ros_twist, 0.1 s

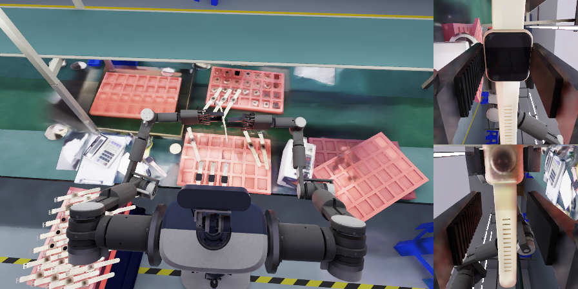R 547 -41 302, -5 100 1, 1 1 -100, 39. L 578 4 302, 9 -100 -3, -6 -3 100, 36. Camera -102 -15 1280, 47 3 -88, 5 -100 0

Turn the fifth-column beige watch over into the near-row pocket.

right_twist: {linear: {x: 0.030, y: -0.150, z: -0.006}, angular: {x: 0.00, y: 0.00, z: 0.00}}
right_gripper: {position: 0.040}
left_twist: {linear: {x: -0.055, y: -0.047, z: -0.060}, angular: {x: 0.61, y: 0.06, z: -0.05}}
left_gripper: {position: 0.030}
